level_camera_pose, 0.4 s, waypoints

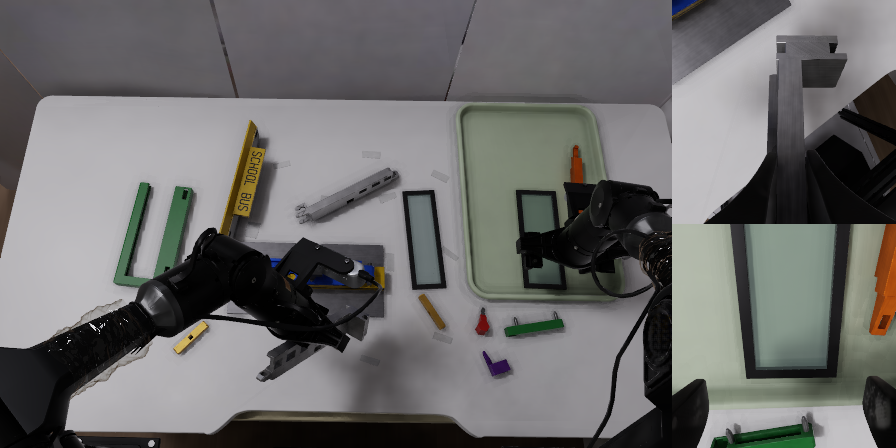R 357 863 281, -1 100 0, 100 1 -5, 81. L -22 777 153, 36 92 -12, 78 -37 -50, 14. Camera 929, 1 93 37, 100 -1 0
R589716320499600500600501495081 L494694288536592488578463450014

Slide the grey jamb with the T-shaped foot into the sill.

R590717320500600500600500495082 L488699285520598493563482425000
